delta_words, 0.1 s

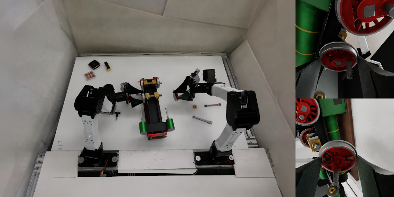R 176 842 530, -83 47 29, 47 88 -8, 66. L -42 830 504, 97 4 23, -6 -92 38, 66. Camera 953, 0 86 51, 100 0 0

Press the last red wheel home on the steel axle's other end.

R left 15 up 15 away 8 tipnear 3 cw 1 tipleft 9 close 15 L close 15
